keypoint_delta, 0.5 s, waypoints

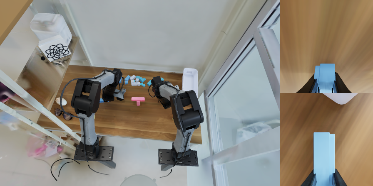R 174 919 448, 38 91 15, 42 -3 -91, 19. L -228 923 479, -38 92 -6, 11 -2 -99, 19. Camera 943, -1 87 50, 100 1 0

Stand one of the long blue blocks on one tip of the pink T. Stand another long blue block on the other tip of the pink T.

R517405524390518457376521463 L459402489622517522626515512
